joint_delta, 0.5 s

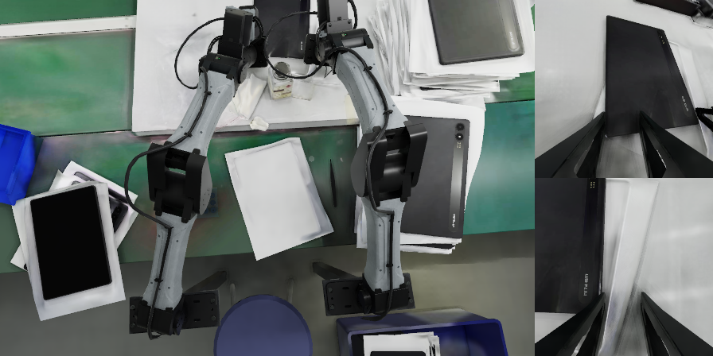R joints 6 147 131 -42 4 14, 619 -178 47, 54 -2 -84, -13 -99 -6, 45. L joints -20 154 137 -26 4 -16, 643 -12 50, 66 -31 -68, -19 -95 25, 45. Camera 145 1 766, 20 -2 -98, -8 -100 0

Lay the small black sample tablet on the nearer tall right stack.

R512526546478488517501 L476566610446490467499
